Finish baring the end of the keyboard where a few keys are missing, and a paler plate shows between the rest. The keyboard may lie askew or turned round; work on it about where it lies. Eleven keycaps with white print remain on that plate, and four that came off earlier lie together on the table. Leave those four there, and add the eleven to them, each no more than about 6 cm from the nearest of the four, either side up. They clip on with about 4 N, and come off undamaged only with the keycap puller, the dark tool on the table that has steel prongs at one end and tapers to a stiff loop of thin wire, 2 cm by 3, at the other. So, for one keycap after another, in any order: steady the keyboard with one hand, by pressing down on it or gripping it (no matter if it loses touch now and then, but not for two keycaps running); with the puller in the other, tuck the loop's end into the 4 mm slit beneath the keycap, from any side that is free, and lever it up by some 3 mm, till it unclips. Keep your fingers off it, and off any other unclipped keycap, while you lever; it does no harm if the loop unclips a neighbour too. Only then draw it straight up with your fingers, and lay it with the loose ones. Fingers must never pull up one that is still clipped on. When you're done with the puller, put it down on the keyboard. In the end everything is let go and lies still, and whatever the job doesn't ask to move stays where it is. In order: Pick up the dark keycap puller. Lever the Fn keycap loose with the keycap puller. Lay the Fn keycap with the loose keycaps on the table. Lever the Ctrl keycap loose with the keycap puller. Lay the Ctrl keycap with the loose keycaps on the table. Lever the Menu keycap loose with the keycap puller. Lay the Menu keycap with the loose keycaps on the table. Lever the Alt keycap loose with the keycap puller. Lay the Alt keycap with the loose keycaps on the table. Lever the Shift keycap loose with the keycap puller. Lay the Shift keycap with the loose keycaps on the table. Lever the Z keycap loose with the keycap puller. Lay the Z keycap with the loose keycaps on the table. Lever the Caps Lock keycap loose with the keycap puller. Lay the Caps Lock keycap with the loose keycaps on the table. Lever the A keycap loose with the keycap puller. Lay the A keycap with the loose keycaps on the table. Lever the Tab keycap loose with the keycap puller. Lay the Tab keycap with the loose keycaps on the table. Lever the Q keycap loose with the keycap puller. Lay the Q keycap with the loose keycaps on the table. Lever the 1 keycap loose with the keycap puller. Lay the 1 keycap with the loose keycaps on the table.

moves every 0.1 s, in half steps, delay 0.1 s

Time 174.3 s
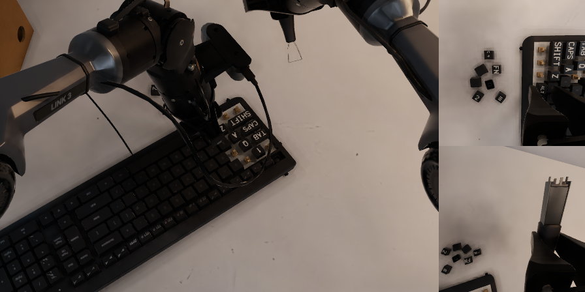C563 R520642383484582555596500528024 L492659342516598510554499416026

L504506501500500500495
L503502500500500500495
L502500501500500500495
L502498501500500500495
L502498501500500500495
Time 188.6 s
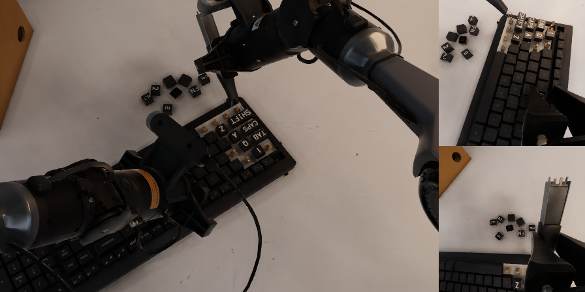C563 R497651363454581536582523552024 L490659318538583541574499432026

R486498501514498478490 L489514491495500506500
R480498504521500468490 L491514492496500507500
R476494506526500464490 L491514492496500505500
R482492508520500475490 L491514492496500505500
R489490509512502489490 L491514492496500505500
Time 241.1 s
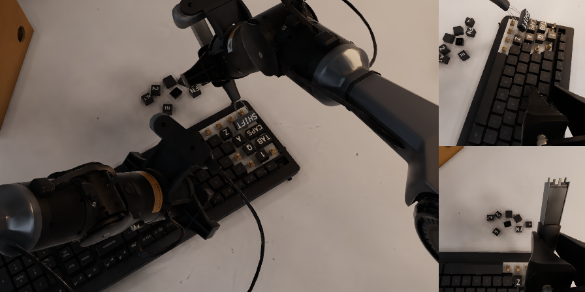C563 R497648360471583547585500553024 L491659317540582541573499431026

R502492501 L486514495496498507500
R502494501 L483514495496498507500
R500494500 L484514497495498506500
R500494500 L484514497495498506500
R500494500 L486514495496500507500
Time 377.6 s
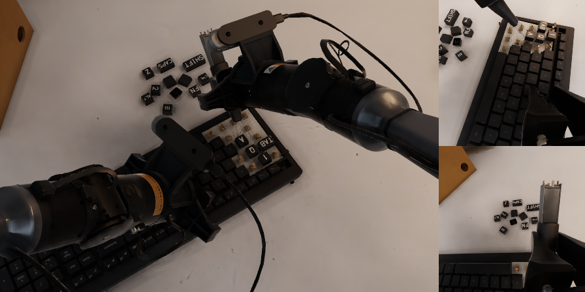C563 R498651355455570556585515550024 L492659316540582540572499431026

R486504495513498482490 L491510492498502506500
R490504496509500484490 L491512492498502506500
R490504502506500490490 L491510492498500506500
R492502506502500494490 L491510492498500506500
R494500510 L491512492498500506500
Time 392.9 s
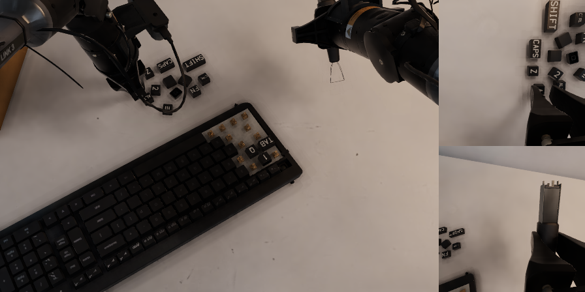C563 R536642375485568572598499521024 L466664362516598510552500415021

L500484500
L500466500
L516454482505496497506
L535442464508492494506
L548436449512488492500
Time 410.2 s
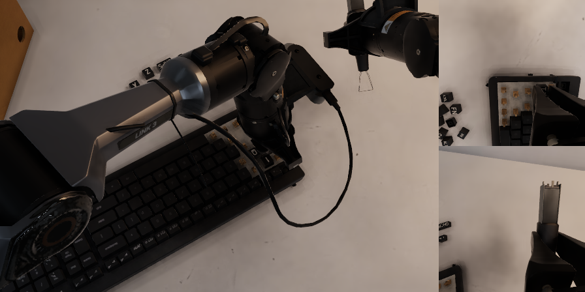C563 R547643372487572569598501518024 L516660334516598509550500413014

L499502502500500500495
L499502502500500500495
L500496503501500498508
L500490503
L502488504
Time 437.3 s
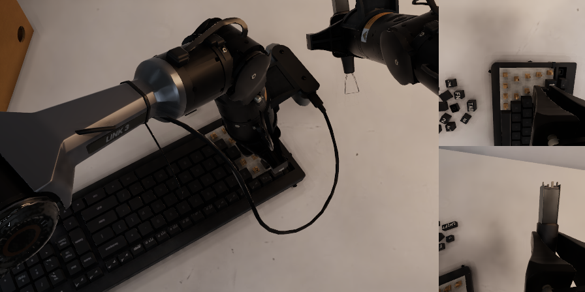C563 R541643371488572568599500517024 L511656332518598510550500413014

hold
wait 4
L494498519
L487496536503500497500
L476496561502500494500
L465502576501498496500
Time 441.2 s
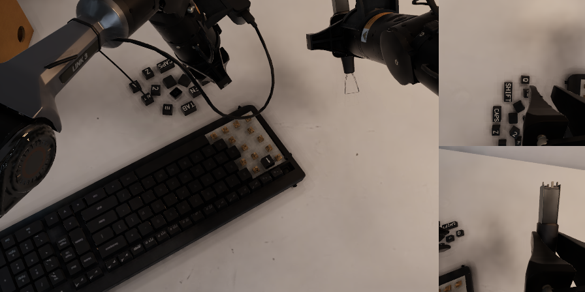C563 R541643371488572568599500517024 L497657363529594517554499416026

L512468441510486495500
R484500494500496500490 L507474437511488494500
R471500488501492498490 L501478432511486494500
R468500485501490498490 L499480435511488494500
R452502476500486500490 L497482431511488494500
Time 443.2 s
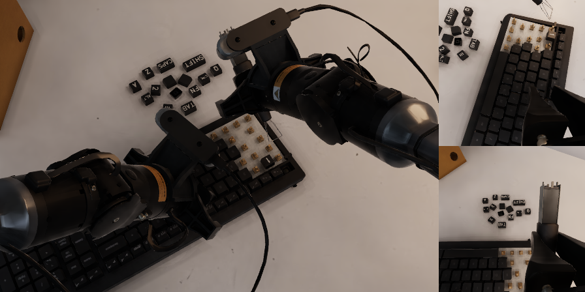C563 R507644351466572560587499550024 L492656315536586537571500430026

R495510493 L503496500
R498516496
R500520497
R498522499
R498526499497500500490
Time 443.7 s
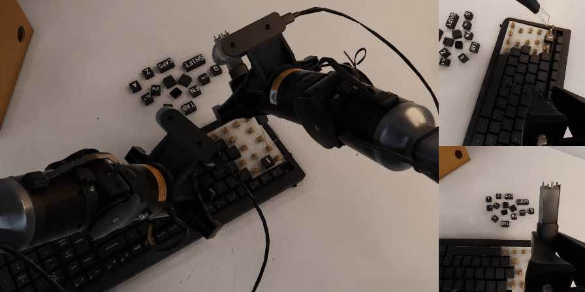C563 R506645350465572560586499552024 L492655315537585537571500429026

R498526499
R501524498
R501520498
R501516498
R501518498
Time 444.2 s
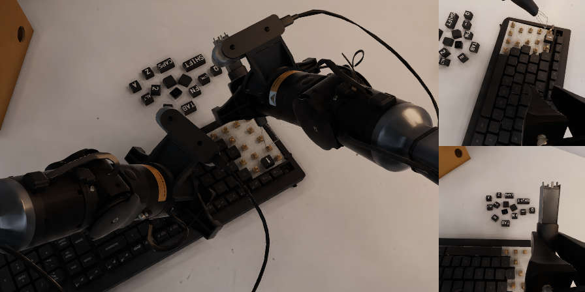C563 R505646350465572560586499552024 L492655315537585537571500429026

R501516498
R501514498
R500510500
R500504500
hold
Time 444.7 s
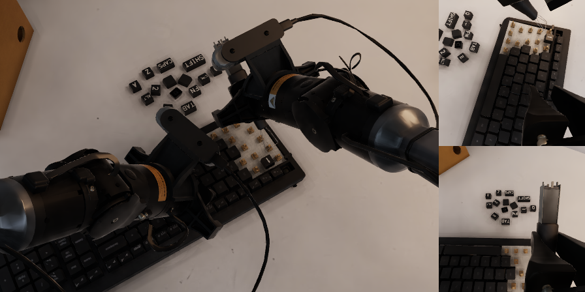C563 R505648350465573559586499552024 L492655315537585537571500429026

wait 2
R501508498498502499490 L500510497
R501518498 L500522497
R501524498 L498528496
R498524499 L495532496
R498516499 L495526496
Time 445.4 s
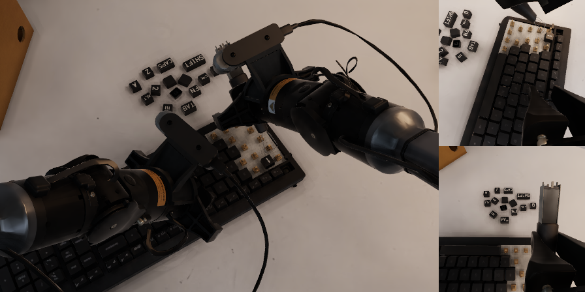C563 R506650349466573559586500551024 L492657315538584538571499429026

R498510499498500499490 L494524495
R500506500 L492524493
R500506500 L492526493
R500504500 L494520495
R500502500 L495518496
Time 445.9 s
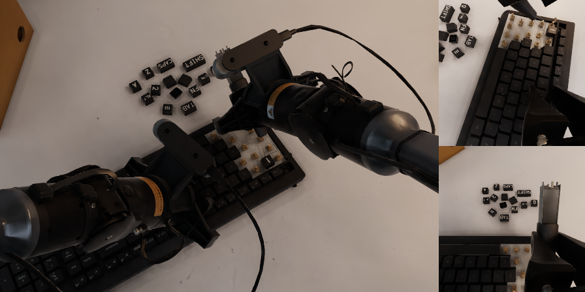C563 R506652349466574558586500550024 L492659314539584538571499429026

R500502497 L495518496498500506500
R501504496 L494518495496500505500
R504504493 L494518495496500505500
R505504491 L494518495495500506500
R505504491 L493516496495500506500
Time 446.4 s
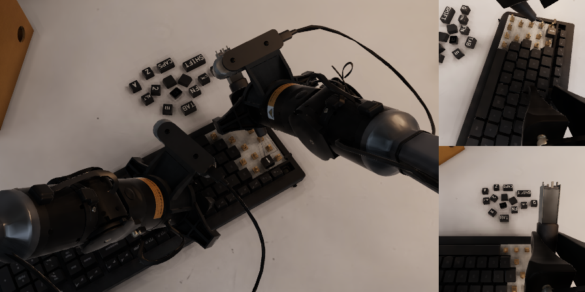C563 R506652349466573559586500550024 L492659314539583539571500429026

R506504490 L493516496496500505500
R506506490 L493514496498500506500
R506506490 L491514495498498506500
R506506490 L491514495496498505500
R506506490 L491514495496500505500
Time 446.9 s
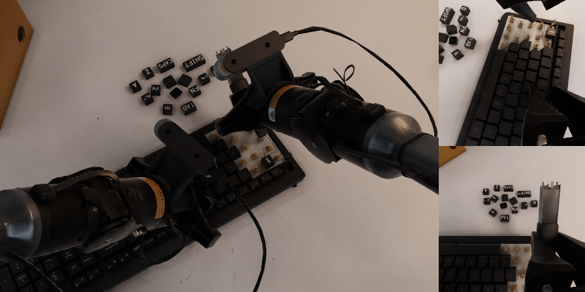C563 R506652349465573559586500550024 L492659314539583539571500430026

R506506490 L491514495495500506500
R505506491 L491514495498500506500
R504506493 L491514495498500506500
R505506494 L491514495496500505500
R504506495 L491514495496500505500
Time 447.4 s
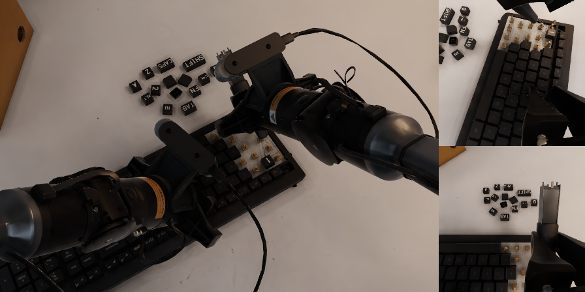C563 R506652348465573559586500550024 L492659315540583539571500429026

R504504495 L491514495498500506500
R503504497 L491512495498500506500
R503504497 L491512495496498505500
R501504498 L491512495496500505500
L491512495496500505500
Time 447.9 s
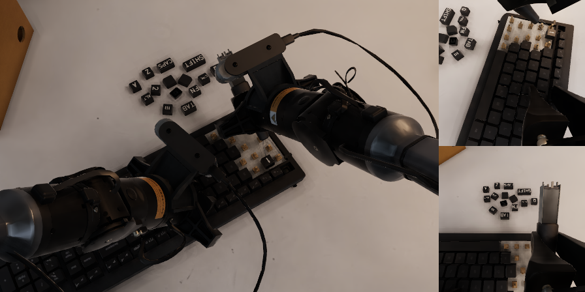C563 R506652348466573559586500550024 L492659315540583539571500429026

L491512495496500505500
L491512495496500505500
L491512495498500506500
L491512495498500506500
L491512495496498505500
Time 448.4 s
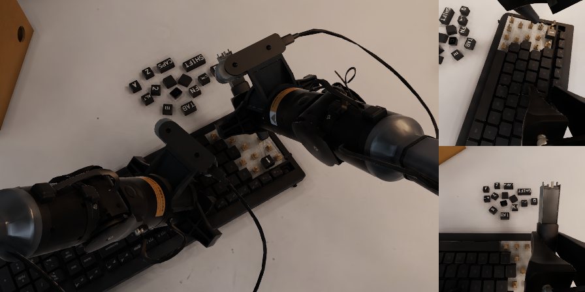C563 R506652348466573559586500551024 L492659315540583539571499429026

L491512495
L491512495
L493512496
R503502503497500503490 L491512495
R506502505493500508490 L491512495
R509502505490500515490 L491512495
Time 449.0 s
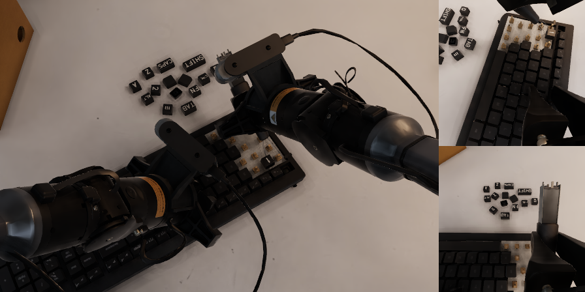C563 R506652348465573558586500551024 L492659315540583539571499429026

R509502505486500522490 L491512495
R512500508481500531490 L491512495
R513500506475500537490 L491512495
R509502505482498529490 L491512495
R503502503490498518490 L491512495
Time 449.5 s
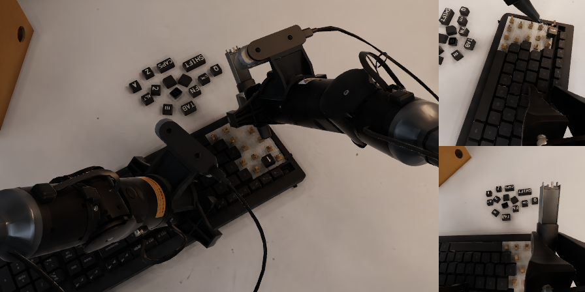C563 R508652349454573551585519550024 L493659315540583539571499429026

R494502500505500494490 L491512495
R491502498514502478490 L491512495
R492502501519504472490 L491512495
R492500501518502473490 L491512495
R493500505514502481490 L491512495
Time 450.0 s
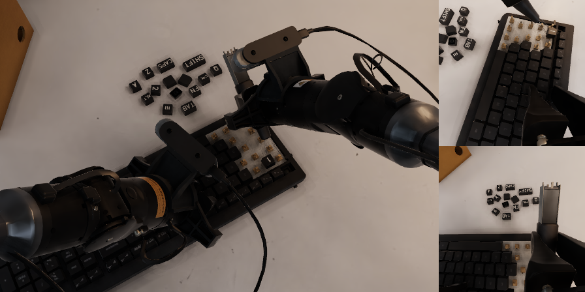C563 R507652348458574553585511551024 L493659314540583539571499429026

R495500503511502488490 L491512495
R495498506508502491490 L491512495
R495498509507502492490 L491512495
R494496510504502495490 L491512495496498505500
R492494515 L491512495
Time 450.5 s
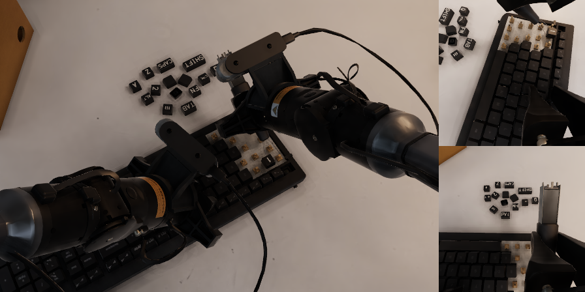C563 R506653348465574557586501551024 L493659314540583539571499429026

R494494513 L491512495
R494494513 L491512495
R494492513 L491512495
R494492513 L491512495
R494492513 L491512495
R492492512 L491512495
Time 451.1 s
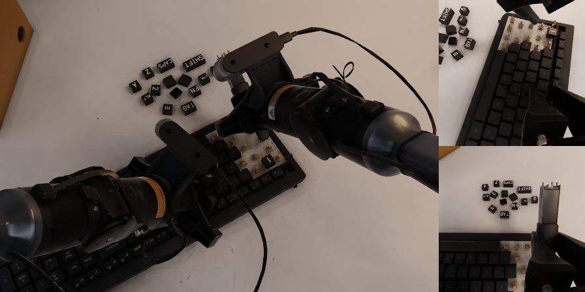C563 R506653348467575557586500550024 L493659314540583539571499429026

R494492510 L491512495
R495492509 L491512495
R496492507 L491512495
R495492506 L491512495
R496494505 L491512495
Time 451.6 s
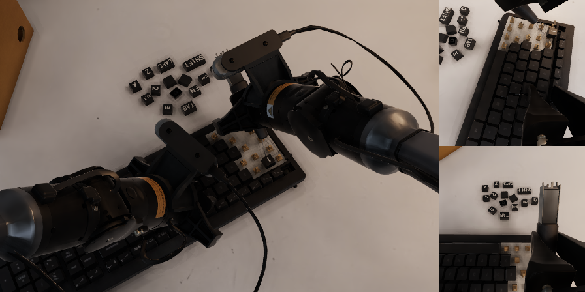C563 R506653349467575557586500550024 L493659314540583539571499430026

R496494505 L491512495
R496494505 L491512495
R496494505 L491512495
R497496503 L491512495
L491512495
L491512495
L491512495
L491512495
L491512495
L491512495
L491512495
L491512495
R504498495 L491512495
R505500494 L491512495
R505494494 L491512495
R505490494 L491512495
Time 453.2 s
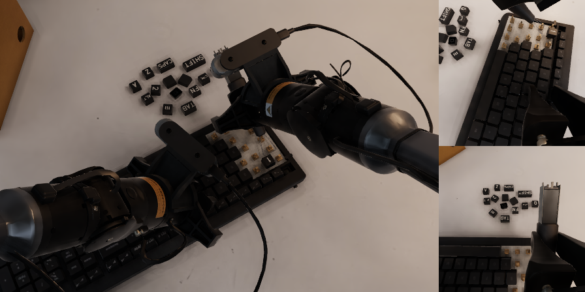C563 R505653350466574558586500551024 L493659315540583539571499430026

R504482495502500501490 L491512495
R503474497 L491512495
R501466498505500504490 L496504499
R501462498 L497494503
R506460508505504504490 L500484506
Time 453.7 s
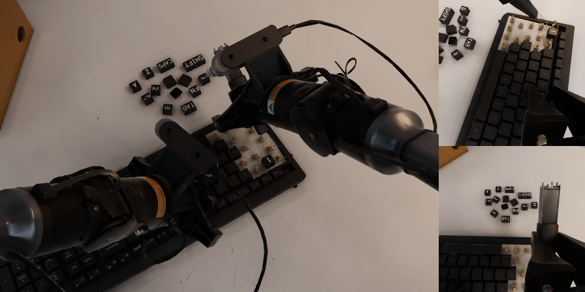C563 R505650349465573559586499552024 L493659315539583539571499430026

R514460515505506504490 L503472508
R539466532505514504490 L517468515496506507500
R562470544503518503490 L530462521494510510500
R572476548503520503490 L540458527494514510500
R578478545503520503490 L546458530492514509500
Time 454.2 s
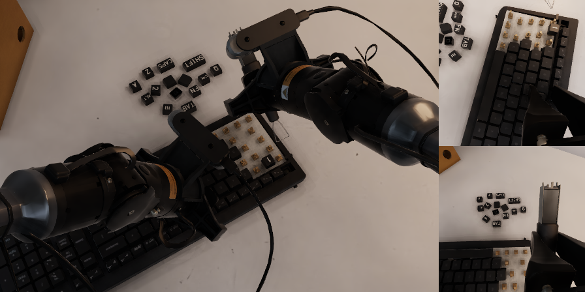C563 R512646353469573561589499546024 L494659315532589531568501427026

R581478542503522503490 L549464532492514509500
R578478539503520503490 L547468531494514510500
R579482538503520503490 L549470532494514510500
R580482536503520503490 L550470531494514510500
R576482532503520503490 L547470528494514510500
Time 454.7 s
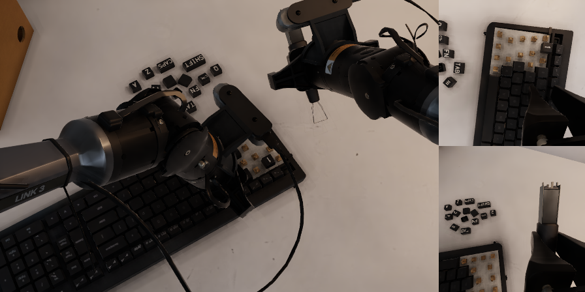C563 R528645360477573565594499534024 L502657320524595519560501420026

R554482524503514503490 L535472520496508505500
R545484518503512503490 L529474518499508502500
R539486516503510503490 L528474519500506500500
R539486516503510503490 L528474519500506500500
R535486515503510503490 L527472518501504498500
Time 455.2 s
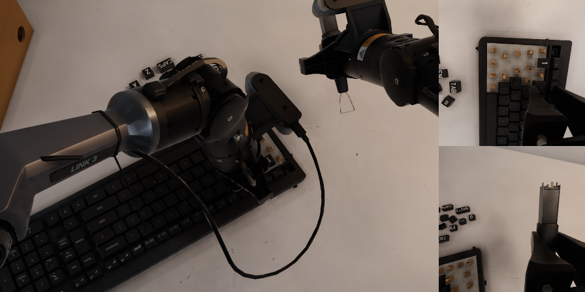C563 R538644364483573567597499525024 L507658323518598511554500416026

R529488512503508503490 L524472516503504500500
R525488511503508503490 L522472514
R523488510503506503490 L519472514504502498500
R520488510503506503490 L518472516505502497500
R520488510504506501490 L520470517505504497500
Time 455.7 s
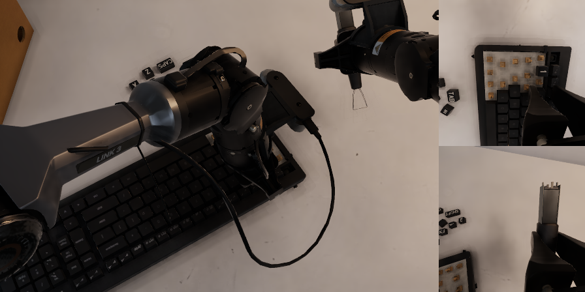C563 R543644365486572567598499521024 L509659324515599507551499414026

R519488509504506501490 L518470516505502497500
R515488508503506503490 L515470516507502495500
R510490506 L512470513507500495500
R506490505 L512468513508500494500
R505490507 L512468513507500492500
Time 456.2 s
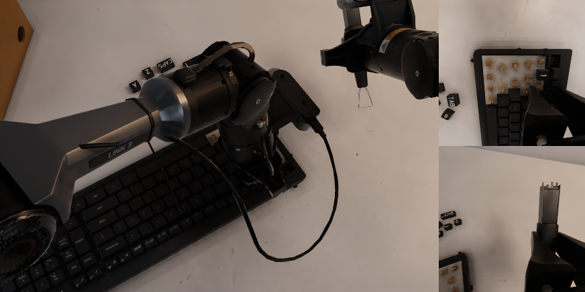C563 R545644366487572568598500519024 L510660324513599506550498413026

R505490507 L512468513507498492500
R505488507 L509472511507500495500
R503490505 L505476507504498495500
R502490504 L502482504
R500492503 L500488503
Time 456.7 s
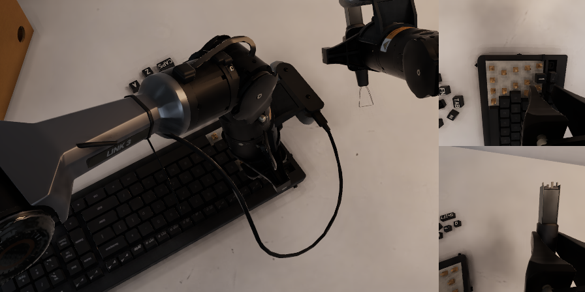C563 R546644366487572568598500518024 L512657326516598508549499413026

R500494503 L500494503
R500494503
R500496500
hold
hold
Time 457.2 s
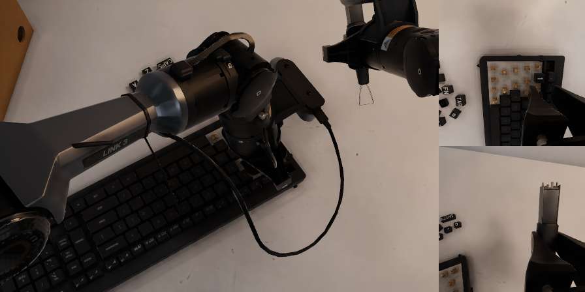C563 R546643367487572569598500518024 L512656326516598508549499413026

hold
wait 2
L513508509501500498500
L526514515
L528518517503500497500
L516528506499500502500
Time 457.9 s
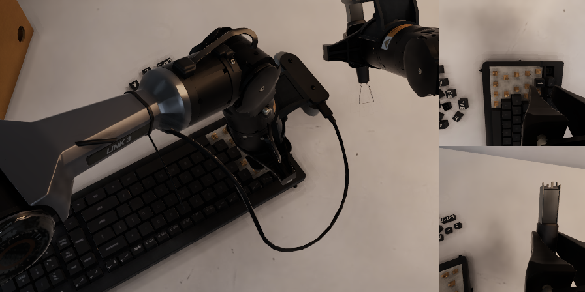C563 R546643367487571569598500518024 L514655328518598510550500413026

L507534498
L505528497
L505522497499500502500
L505518497
L505518497
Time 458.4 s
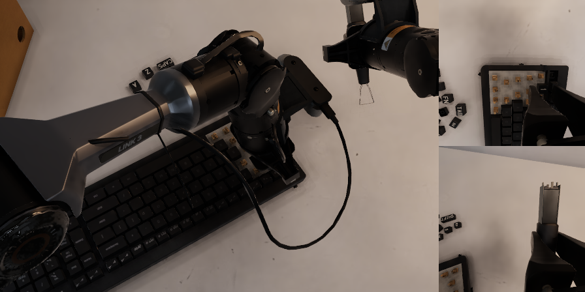C563 R546643366487571569598500518024 L515658328517598509550499413026

L505516497
L505516497
L505512497500502503495
L504508498502502501495
L503502500500500500495
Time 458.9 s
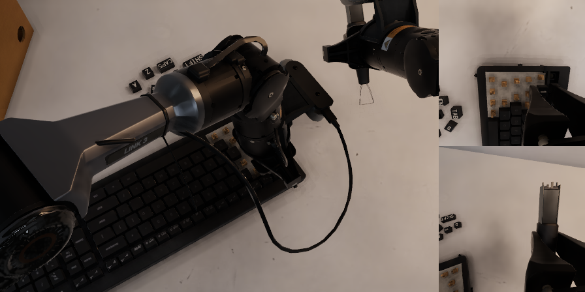C563 R546643366487571569598500518024 L515660328516598508550499413024

L499500502500500500495
L499502502500500500495
L499502502500500500495
L499500502500500500495
L499500502500500500495
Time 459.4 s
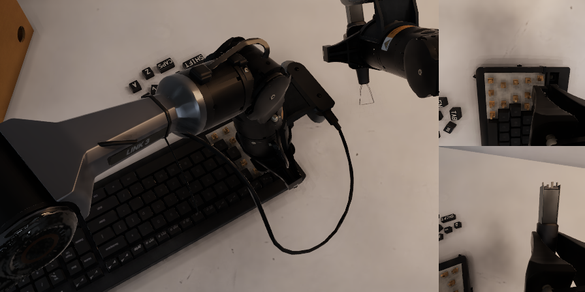C563 R546643366487571569598500518024 L516660328516598509550499413015

L499500502500500500495
L499500502500500500495
L499498502500500500495
L499494502500500500508
L500488503501500498500
